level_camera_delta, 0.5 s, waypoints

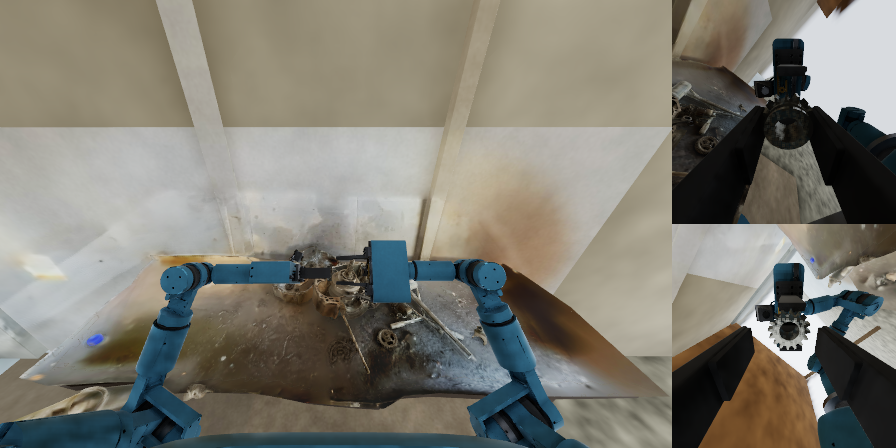R 13 349 386, -100 0 0, 0 70 -71, 50. L -26 356 385, 100 -1 0, 0 -71 -70, 33. Base. Camera 697, 0 49 87, 100 0 0

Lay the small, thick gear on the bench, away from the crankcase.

R504498500500500500499 L474627500476500554493 B500500500
